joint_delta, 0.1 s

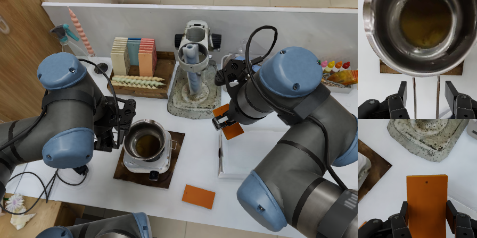R joints -37 -79 -130 -44 89 17, 373 -40 166, 19 23 -96, 58 -81 -8, 48. L joints -71 -64 -138 -68 90 108, 304 272 132, 0 0 -100, -100 0 0, 50. Camera 81 -1 750, 43 15 -89, 15 -99 -9

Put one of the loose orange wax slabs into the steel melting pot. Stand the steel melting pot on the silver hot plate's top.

R573475527530499424460 L502512521466500502504
